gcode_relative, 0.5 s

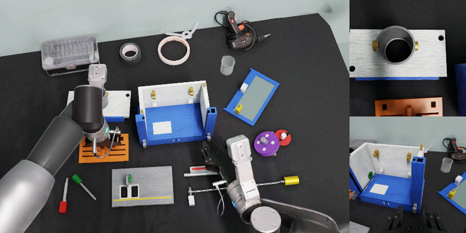R 453 -87 111, 91 21 -35, 20 -98 -7, 36. L 519 191 18, 16 -1 -99, -9 -100 0, 8. Camera 88 58 1110, 41 -6 -91, -14 -99 0

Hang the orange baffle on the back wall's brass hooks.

T1 G91 G1 X7.1 Y-17.0 Z30.6 A-1.6 B-0.6 C20.2 S35.7
T2 G91 G1 X0.0 Y0.0 Z0.0 A0.0 B0.0 C0.0 S0.0
